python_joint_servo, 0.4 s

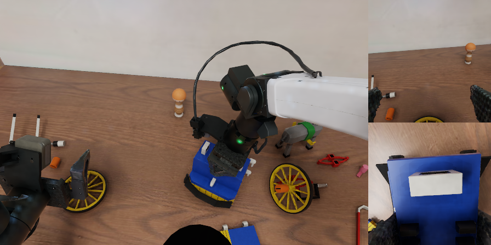R joints 25 104 73 -49 -10 -41, 322 -69 94, 10 23 -97, 92 -39 0, 65. L joints 4 0 4 -11 5 5, 235 253 188, 99 -2 -13, -3 -100 -8, 92. Camera -25 2 567, 70 4 -71, 9 -100 3
right.servo_j([0.443, 1.809, 1.280, -0.850, -0.178, -0.718])
right.gripper.move(0.065)
left.servo_j([0.074, 0.000, 0.062, -0.192, 0.080, 0.082])
left.gripper.move(0.092)

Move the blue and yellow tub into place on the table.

right.servo_j([0.447, 1.816, 1.272, -0.851, -0.167, -0.715])
right.gripper.move(0.046)
